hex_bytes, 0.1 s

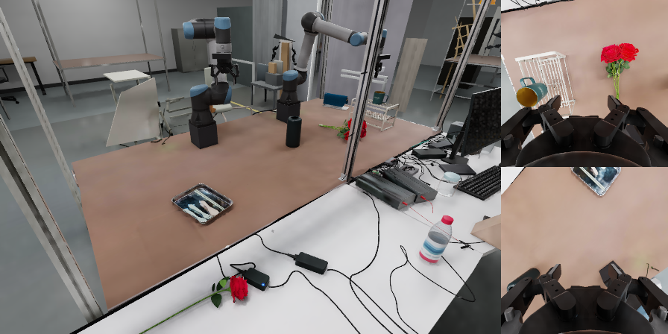R -133 307 1389, 0 100 -1, -100 0 7, 85. L 855 382 1898, 0 100 0, -89 0 -45, 85. Camera 777, 0 51 86, 100 1 0

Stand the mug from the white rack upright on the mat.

8008008008008008000007AB69A8A97FF801790000
